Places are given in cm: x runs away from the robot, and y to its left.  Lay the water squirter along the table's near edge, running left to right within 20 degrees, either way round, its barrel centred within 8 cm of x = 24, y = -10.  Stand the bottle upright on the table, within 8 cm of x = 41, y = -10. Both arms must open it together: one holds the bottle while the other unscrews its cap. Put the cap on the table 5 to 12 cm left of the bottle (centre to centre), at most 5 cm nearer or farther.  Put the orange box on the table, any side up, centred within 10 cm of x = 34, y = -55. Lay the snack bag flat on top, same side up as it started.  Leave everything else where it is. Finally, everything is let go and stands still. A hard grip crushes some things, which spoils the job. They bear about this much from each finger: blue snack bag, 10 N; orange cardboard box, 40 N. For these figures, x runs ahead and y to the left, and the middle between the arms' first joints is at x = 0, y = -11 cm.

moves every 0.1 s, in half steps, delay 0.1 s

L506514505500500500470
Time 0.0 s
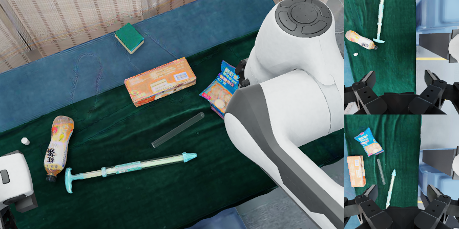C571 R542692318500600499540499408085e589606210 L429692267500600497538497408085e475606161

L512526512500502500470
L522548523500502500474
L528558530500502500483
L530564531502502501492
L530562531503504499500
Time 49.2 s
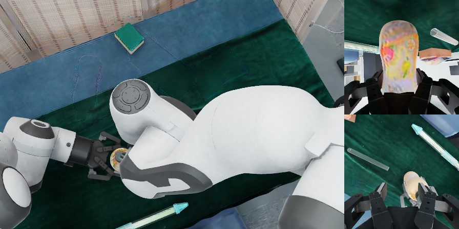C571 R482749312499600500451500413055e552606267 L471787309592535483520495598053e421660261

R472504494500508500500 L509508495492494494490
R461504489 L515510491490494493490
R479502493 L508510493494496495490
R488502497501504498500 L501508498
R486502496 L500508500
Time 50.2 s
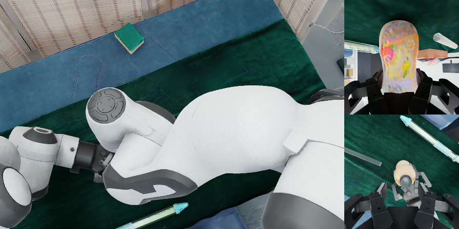C571 R472749309499600500445500417055e548608269 L473791309594531486516499599053e420665261

R490502498500502500500 L501510494
L501506494
L499504493
L499504493
L499504493
L501504494
L500504496
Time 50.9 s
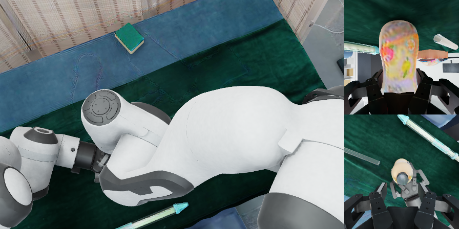C571 R471750309499600500444500417055e547609270 L473791309594531485516499599053e420666262

L499504497
L499504497
L499504497
L499504497
L499504497
L499504497
L498504499
L498504499
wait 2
R500510500
R500520500
R500540500
R500550500
R500548500501502498500
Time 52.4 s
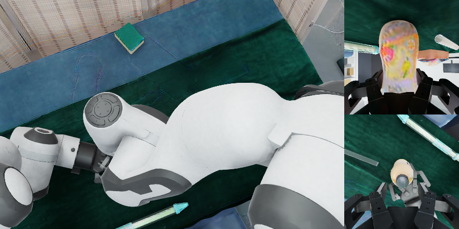C571 R471755308499600500444499417055e545611272 L473791309594531485516499599053e420666262

R499536502
R498524504
R499522502
R500514500500500500460
R499502502500500500460e493500492
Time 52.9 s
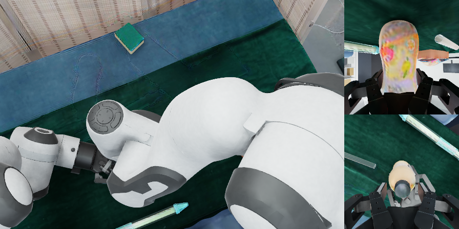C571 R471764308500600500444500417053e540615276 L473791309594531485516499599053e420666262

R499496502500500500460e494496489
R501496498500500500460
R501498498500500500466
R503498499501500498473
R503498499501500498473
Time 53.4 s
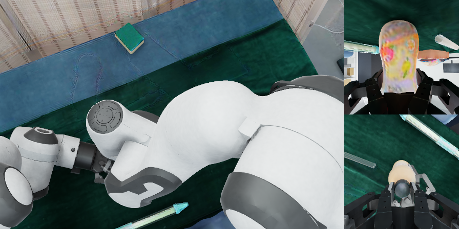C571 R471764309500600499444499417027e539615276 L473791309594531485516500599053e420666262

R503498499500500500473
hold
hold
hold
hold
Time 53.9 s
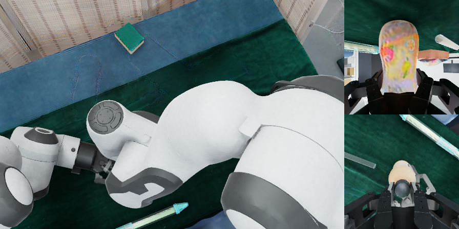C571 R471764308500600500444500417027e539615276 L473791309594530485516500599053e420666262

R500498500500476500490 L497504501
R500496500500452500490 L497504501
R499496502500422500490 L497504501
R498496504502400501490 L497504503
R497496503500394500490 L496504505
R497494503500394500490 L496504505
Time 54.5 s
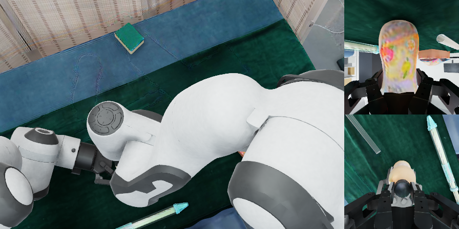C571 R471764308500600500505500400027e541615278 L473791308594530484517500599053e420666262

R497494503500394500490 L496504505
R497494503499394502490 L496504505
R497496503500394500490 L496504505
R497502503498396499490 L496504505
R497506501498396499490 L496504505
